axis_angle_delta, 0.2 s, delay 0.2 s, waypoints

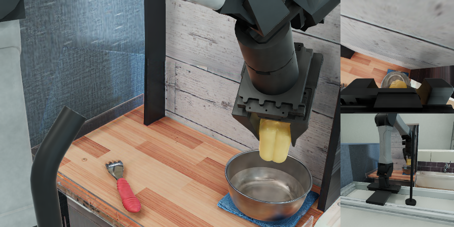R 366 -90 112, 58 12 -80, 30 -95 7, 41. Camera -150 -364 487, 64 57 -51, 67 -75 0

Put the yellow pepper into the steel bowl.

position: 0.3 0.0 -4.2; rotation: 0.10 0.95 0.30 1.1; gripper: 3.0
